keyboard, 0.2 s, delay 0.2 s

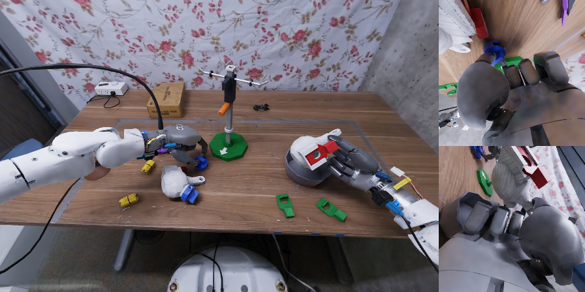R 281 352 362, -82 -40 41, -4 -67 -74, 21, tips -38 -146 234, -38 -176 234, -13 -138 139, 5 -143 129, 24 -148 124. L -72 503 412, 24 97 2, 40 -12 91, 10, tips -51 158 221, -51 177 222, -25 148 130, -6 152 122, 12 163 111. Camera 538, -1 73 69, 100 1 0

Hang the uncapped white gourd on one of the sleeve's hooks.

R> d2 w1 x21 L> x10
